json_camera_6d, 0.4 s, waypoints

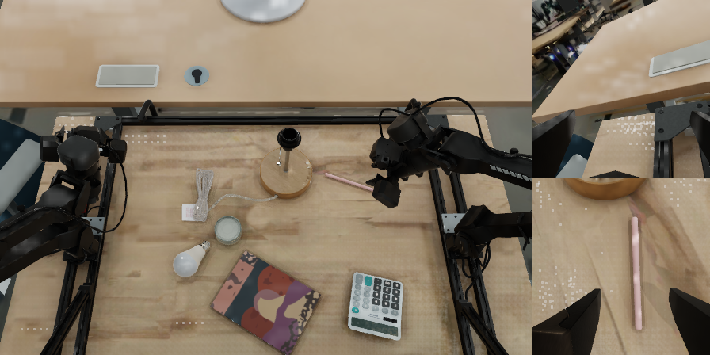R 261 -8 1034, -49 21 85, 36 -84 41, 46. L -455 -113 1050, -33 -70 63, 88 1 48, 80. Camera 1031, 0 -43 -90
{"right": {"position": [0.261, -0.008, 1.034], "rotation": [-0.794, -0.508, -0.333, 0.361, -0.836, 0.413], "gripper": 0.046}, "left": {"position": [-0.455, -0.113, 1.050], "rotation": [0.348, -0.711, -0.611, 0.876, 0.014, 0.482], "gripper": 0.080}}

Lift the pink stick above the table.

{"right": {"position": [0.260, -0.009, 1.048], "rotation": [-0.814, -0.504, -0.289, 0.370, -0.833, 0.412], "gripper": 0.045}, "left": {"position": [-0.455, -0.112, 1.051], "rotation": [0.347, -0.711, -0.611, 0.877, 0.015, 0.481], "gripper": 0.080}}
